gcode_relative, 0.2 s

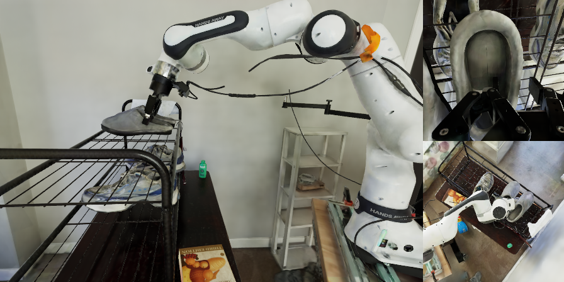R 765 72 361, 22 32 -92, -44 87 20, 48. Camera 288 682 510, 33 -90 -27, -93 -36 5

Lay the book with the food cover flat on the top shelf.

G91 G1 X-3.8 Y-4.0 Z11.6 A0.0 B0.1 C0.0 S48.0
